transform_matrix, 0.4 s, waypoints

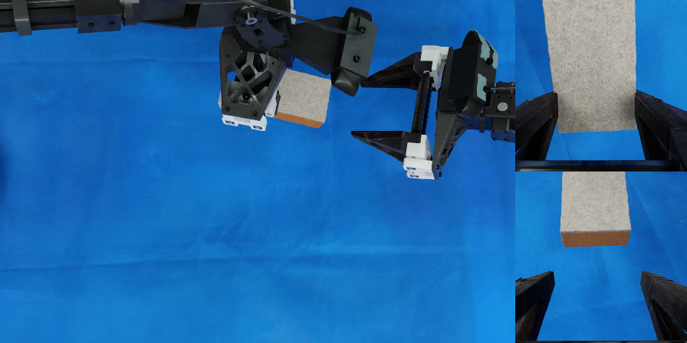R 75 -111 100, 18 91 -38, 98 -20 0, 63. L 96 14 122, -2 -10 -99, -98 21 -1, 51. Camera -168 22 776, 23 0 -97, 1 -100 1
right matrix: 0.077 0.980 0.183 0.075 0.367 -0.198 0.909 -0.111 0.927 -0.003 -0.375 0.100; gripper: 0.063
left matrix: -0.208 -0.978 -0.016 0.096 -0.973 0.208 -0.102 0.014 0.103 -0.005 -0.995 0.122; gripper: 0.051

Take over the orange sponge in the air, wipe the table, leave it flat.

right matrix: 0.058 0.982 0.179 0.084 0.379 -0.188 0.906 -0.064 0.923 0.015 -0.384 0.099
left matrix: -0.209 -0.978 -0.017 0.096 -0.972 0.209 -0.103 0.014 0.105 -0.005 -0.994 0.123; gripper: 0.048
